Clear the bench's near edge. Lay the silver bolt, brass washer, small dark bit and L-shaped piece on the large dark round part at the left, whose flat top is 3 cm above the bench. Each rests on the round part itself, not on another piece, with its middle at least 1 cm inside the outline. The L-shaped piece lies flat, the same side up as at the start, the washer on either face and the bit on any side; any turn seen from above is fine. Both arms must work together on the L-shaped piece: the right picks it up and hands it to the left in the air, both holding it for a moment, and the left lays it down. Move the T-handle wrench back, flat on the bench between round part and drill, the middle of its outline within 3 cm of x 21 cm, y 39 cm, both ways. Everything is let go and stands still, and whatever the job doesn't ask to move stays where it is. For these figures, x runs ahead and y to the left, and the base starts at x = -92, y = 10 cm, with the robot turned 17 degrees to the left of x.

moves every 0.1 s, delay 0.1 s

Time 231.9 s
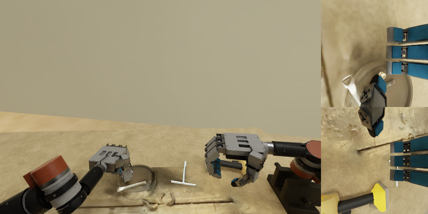C521 R558607358500600500566500425030e642605301 L460629382500600497460503592012e382602308 E500521

L500498500
L500493500
L500488500
L500474500500500500509
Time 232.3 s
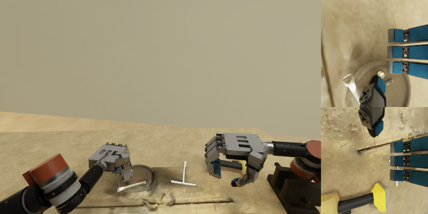C521 R558607358500600500566500425030e642605301 L460627382500600497460503592015e382600309 E500521

L501463500500500500509
L501476501501500500505e503494503
L501493501e502504499
hold
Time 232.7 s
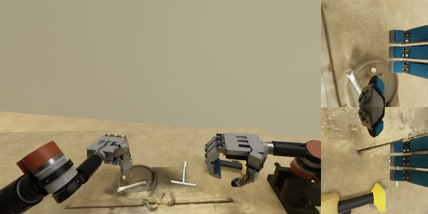C521 R558607358500600500566500425030e642605301 L460617383500600497459502591021e383596311 E500521

hold
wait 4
R478500491500498499500e492499504
R431498465500494498500e476499510
R400494438500490500500e465498514
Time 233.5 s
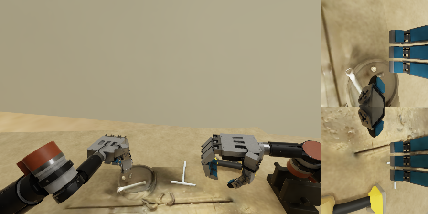C521 R549607354501600500567499426030e639605302 L461617383500600497460502592021e383597310 E500521

R420493441501490501500e471498510
R467498472501495501500e486499504
R494500495
R500500500
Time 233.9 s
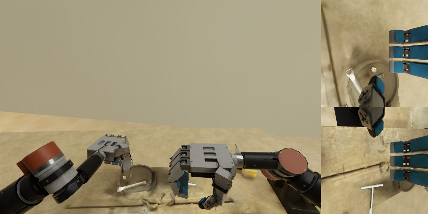C521 R524605337499600500574501433030e630605305 L460617383500600497460502591021e383597310 E500521

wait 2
R498502499501499499500e498500500
R494509499502497499500e493504499
R490516498503495500500e488510497
R485523495504493500500e483515495
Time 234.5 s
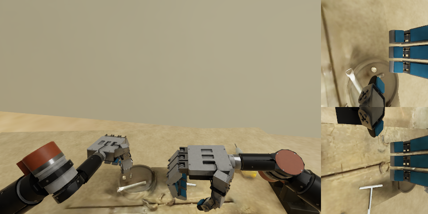C521 R523608337500600503576502435030e628606305 L460617383500600497460502591021e383597310 E500521

R480527492505491501500e478517493
R476528490505490502500e476519491
R475528488506490503500e475519489
R474526486506491504500e475519487
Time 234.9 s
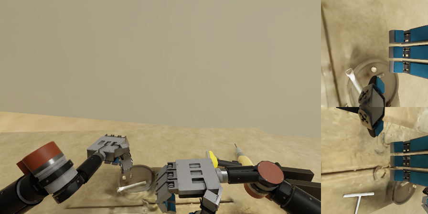C521 R514620334498599513584509447030e619613301 L460617383500600497460502591021e383597310 E500521

R474522485505492504500e477516487
R477517486504493504500e480513489
R483512489503495504500e485510491
R489506493502497503500e491506494
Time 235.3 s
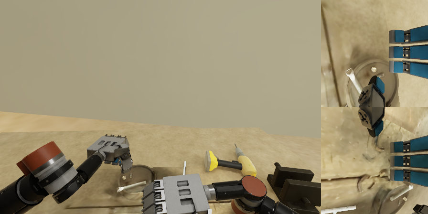C521 R504629329490597520589518458030e610619297 L460617383500600497460502591021e383597310 E500521

R496502497e497502498
hold
hold
hold
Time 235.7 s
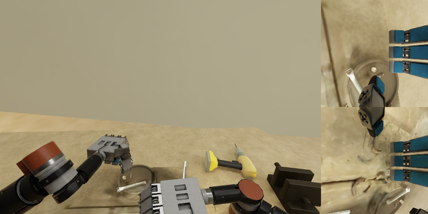C521 R502630328488597521589520460030e608621296 L460617383500600497460502591021e383597310 E500521

hold
R499500505500500500476
R499501509500500500476
R499500510500500500506
R499500509500500500505
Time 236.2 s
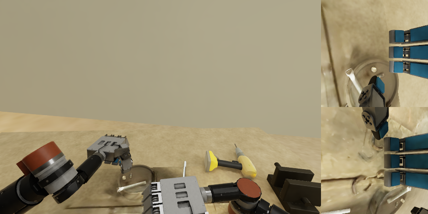C521 R502630330488597521589520460002e607620296 L460617383500600497460502591021e383597310 E500521

R499500508
R499500507
R499500506
R499499506e502494505
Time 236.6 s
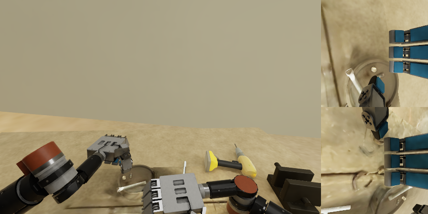C521 R502631333488597521589520460002e605618298 L460617383500600497460502591021e383597310 E500521

R500499506e503493505
R501501505
R500500504
R499500504
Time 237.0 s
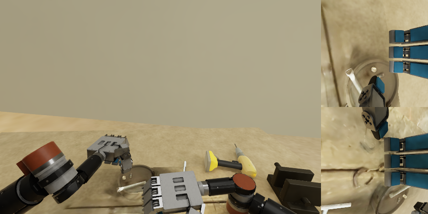C521 R502631336488597521589520460003e605616299 L460617383500600497460502591022e383597310 E500521

R499501502
R500502500
R500502500
R500502500
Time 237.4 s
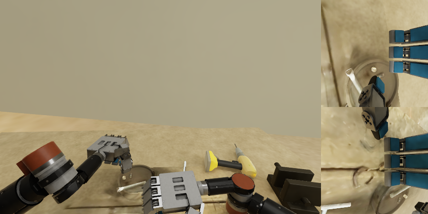C521 R501631336488597521589520460003e605616299 L460617383500600497460502591022e383597310 E500521

R500502500
hold
R500501500e505497502
R500502500e505497502
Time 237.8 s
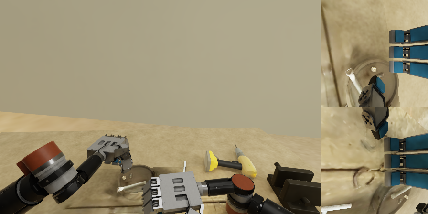C521 R501632336488597521589520460003e605616299 L460617383500600497460502591022e383597310 E500521

R501503500
R500502500
R500502500
hold
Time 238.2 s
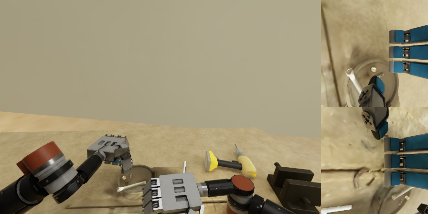C521 R502633336488597521589520460003e606616299 L460617383500600497460502591022e383597310 E500521

R500501500
R500502500
hold
hold
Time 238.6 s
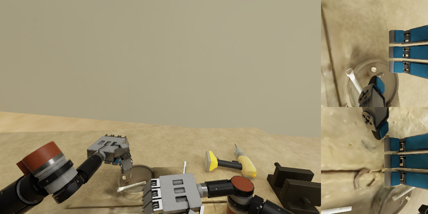C521 R502634336488597521589520460002e606617299 L460617383500600497460502591022e383597310 E500521

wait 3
R502501501499508500500
R505501502499516500500
R507501502500518500500
R507501502500518500500
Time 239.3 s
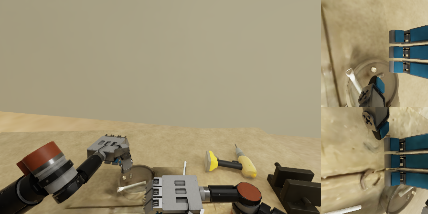C521 R503634337491597522582519446002e611620296 L460617383500600497460502591022e383597310 E500521

R507500501501517500500
R508501501501517499500
R508501501500517499500
R508501502501517500500
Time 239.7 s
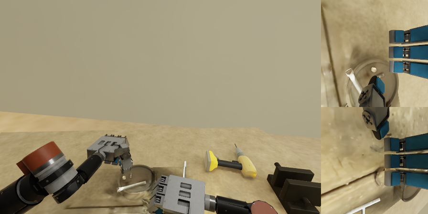C521 R505634338497597522564519426002e621621293 L460617383500600497460502591022e383597310 E500521

R509501502502517499500
R510502502502517498500e508455530
R511504501500518497500
R507502496498517500500
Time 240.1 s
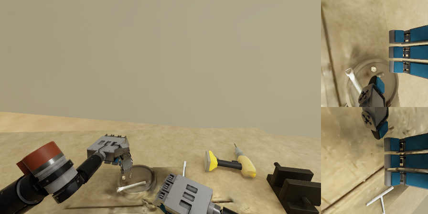C521 R509634339504597524542520411003e628606304 L460617383500600497460502591022e383597310 E500521

R506501497500517500500e481525488
R506501497500517500500e476534481
R505501496498517501500
R505500497499517501500
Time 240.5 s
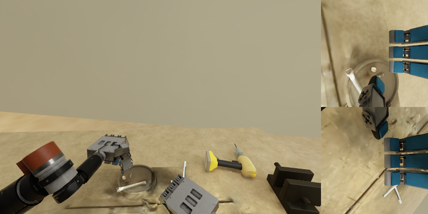C521 R513634339511597522516520403003e619614300 L460617383500600497460502591022e383597310 E500521

R505500497499517501500e469523481
R505500497499517500500e467522479
R501491496499509501500
R498482498
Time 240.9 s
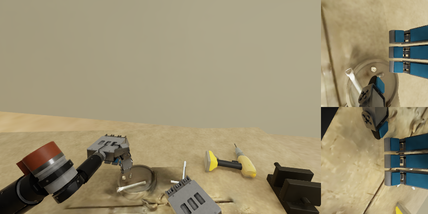C521 R515634339516597518493519402003e607621294 L460617383500600497460502591022e383597310 E500521

R496487499500500500527
R494495497500500500527
R493498496500500500514e492504494
R494498497e492505493
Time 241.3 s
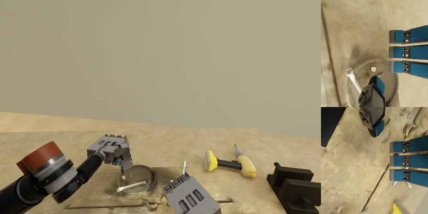C521 R514630338516597518492519402028e603620295 L460617383500600497460502591022e383597310 E500521

R494499497
R495499497
R496499497
R496499498
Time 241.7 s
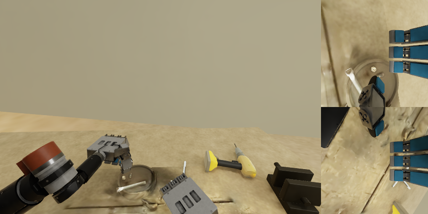C521 R511629336516597518492519402028e600621293 L460617383500600497460502591022e383597310 E500521

R496499498
R497499498
R497499499
R497499499
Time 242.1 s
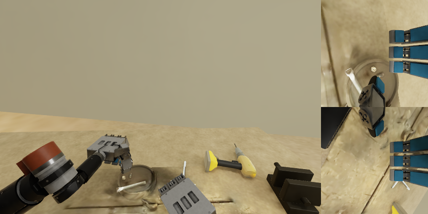C521 R510629336516597518492519402028e599621293 L460617383500600497460502591022e383597310 E500521

R498499499
R498499499
R498499499
R498499499
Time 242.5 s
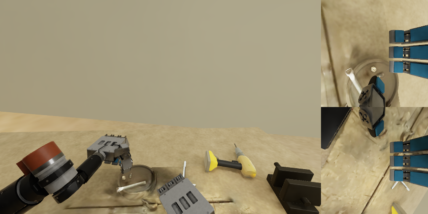C521 R509629335516597518492519402028e598621293 L460617383500600497460502591022e383597310 E500521

R498500499
R498500499
R498499499
R497499498
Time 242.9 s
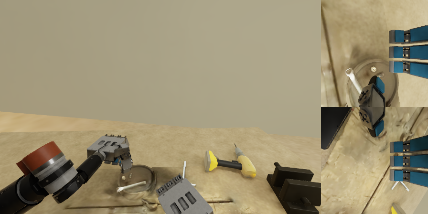C521 R508629335516597518492519402028e597621293 L460617383500600497460502591022e383597310 E500521

R497499498
R498499499
hold
hold
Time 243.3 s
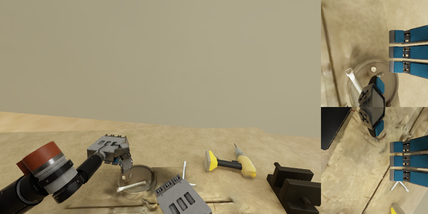C521 R507628334516597518492519402028e596621292 L460617383500600497460502591022e383597310 E500521

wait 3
R495500503501497501500
R490501506502495502500
R489502508503495502500
R489501508503494502500
R491501508502495502500
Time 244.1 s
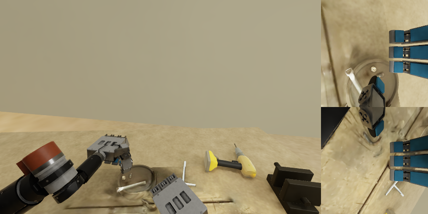C521 R503629336511597522499522402029e598620294 L460617383500600497460502591022e383597310 E500521

R495501506502497501500
R494501505502497501500
R493501505502496502500
R494500505502496502500
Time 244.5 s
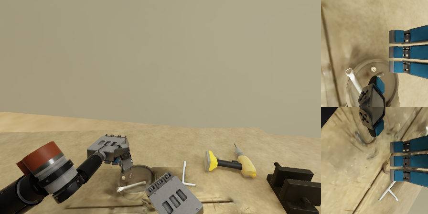C521 R499629339507597525504525403029e601619295 L460617383500600497460502591022e383597310 E500521

R494500505501497501500
R494501504501497501500
R495500504501497501500
R496500504501498500500
